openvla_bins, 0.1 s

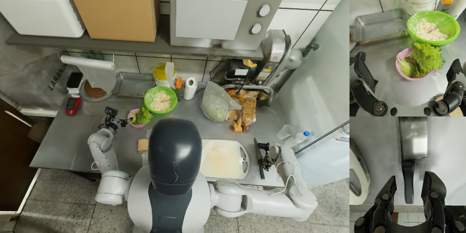R 607 337 1142, -1 51 86, 100 8 -4, 45. L -331 -15 1068, 33 -64 69, 94 31 -15, 121. Camera 1167, 1 -51 -86

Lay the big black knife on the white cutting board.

128 128 129 128 128 128 87 128 128 128 128 128 128 255
